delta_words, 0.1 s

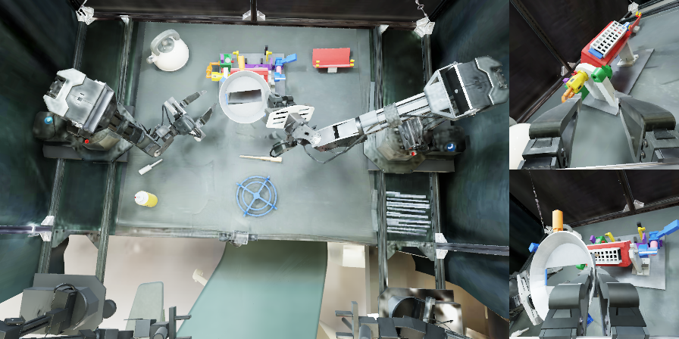R 44 827 363, -53 44 72, 82 50 29, 1. L -139 929 394, 71 10 70, 60 44 -67, 39. Camera 1016, 0 98 18, 100 0 0

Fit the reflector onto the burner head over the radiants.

R left 1 down 11 away 20 tipaway 2 cw 8 tipright 2 close 1 L right 0 tipaway 0 open 1
